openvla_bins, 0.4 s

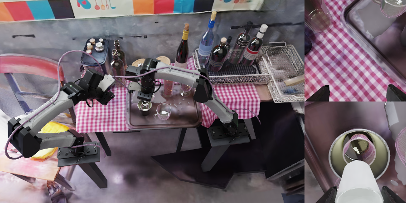R -34 -13 1121, -7 53 85, 26 -81 53, 37. L -217 -40 1071, 35 -2 94, 78 56 -28, 50. Camera 1081, 0 -55 -84

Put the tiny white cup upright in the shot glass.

129 129 130 127 129 127 0 118 131 124 115 121 124 144
